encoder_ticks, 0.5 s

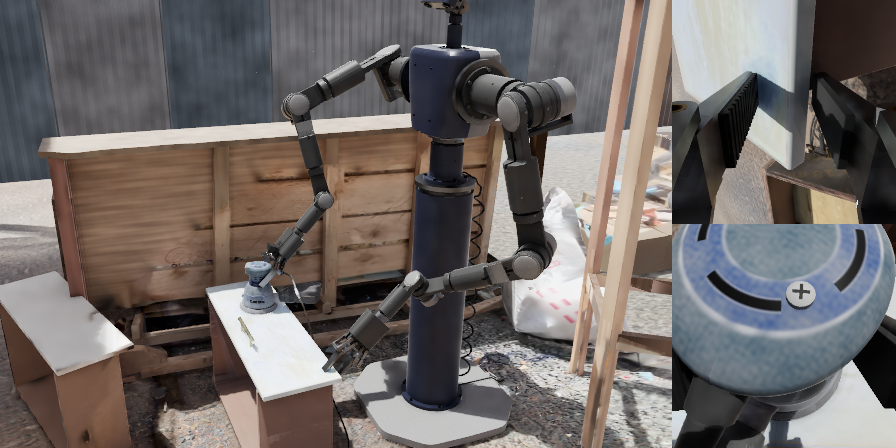R joints -25 91 106 75 5 -55 -24, 557 -190 477, 70 3 -71, 9 -99 5, 60. L joints -78 -83 143 -75 63 51 -2, 462 237 374, 74 5 -67, -67 -4 -74, 34. Camera 966 1602 1333, -33 -88 -34, -94 35 0
1760,3081,3259,2902,2102,1418,1772,60,1164,1099,3674,1189,2759,2624,2021,34

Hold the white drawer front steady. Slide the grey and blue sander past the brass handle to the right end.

1764,3036,3263,2906,2119,1403,1800,53,1164,1099,3674,1189,2760,2624,2021,32
